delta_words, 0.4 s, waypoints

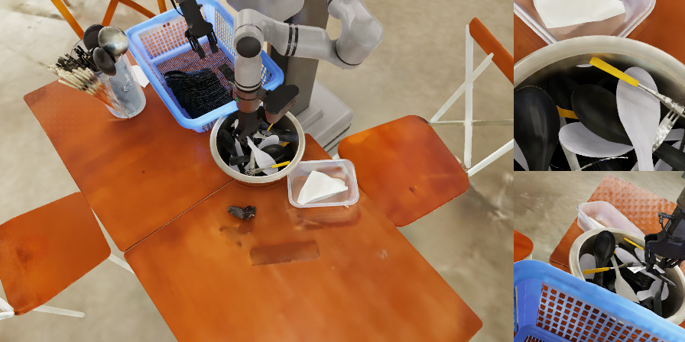R -136 706 731, 37 69 -62, -59 -34 -73, 44. L -24 795 493, -3 100 -9, -69 -9 -72, 15. Camera 916, 0 89 45, 100 0 0

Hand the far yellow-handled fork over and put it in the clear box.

R right 38 up 9 near 47 tipnear 16 ccw 14 tipleft 15 open 1 L left 10 up 12 away 19 tipnear 18 cw 1 tipright 6 close 15
